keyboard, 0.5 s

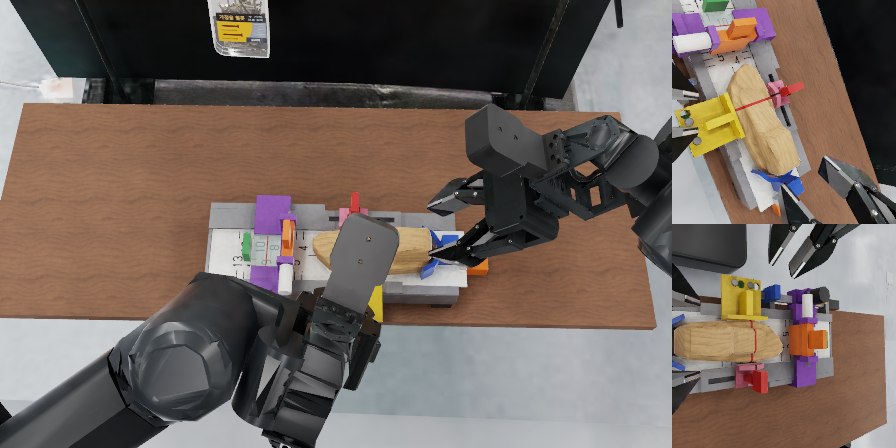R 116 715 327, -67 74 1, 3 2 100, 49. L 6 717 242, 13 80 58, 92 11 -37, 21. Camera 936, 0 91 42, 100 0 0

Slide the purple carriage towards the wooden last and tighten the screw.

R> d62 f13 s1 l7 z21 L> a14 r2 w1 k3 e12 j5 z5
